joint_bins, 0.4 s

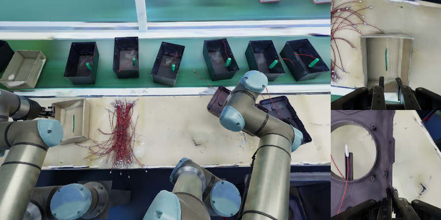R joints 56 -112 132 -111 -90 -90, 334 -338 166, 1 0 -100, -84 54 -1, 4. L joints 93 -119 132 -118 -89 -4, 332 432 227, 26 4 -97, -14 99 0, 22. Camera 21 -46 929, 43 -2 -90, -2 -100 2

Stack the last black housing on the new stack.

86 159 105 120 128 167 0 128 128 128 128 128 128 63
